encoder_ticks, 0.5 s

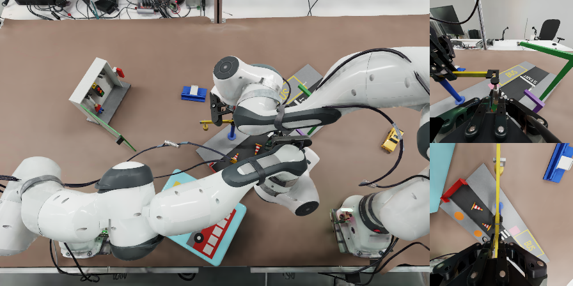R joints 30 16 28 -114 -19 117 -25, 324 -92 172, 2 -26 -97, 100 8 0, 9. L joints -102 61 29 -68 39 120 -111, 283 -213 142, 86 5 -51, 5 -100 -1, 11. Camera -80 21 1045, 34 1 -94, 0 -100 -1
2386,2235,2370,747,1830,3375,1759,9,883,2744,2381,1278,2488,3411,781,11

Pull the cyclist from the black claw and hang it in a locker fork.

2386,2239,2367,752,1830,3375,1758,0,885,2749,2375,1292,2486,3389,770,0
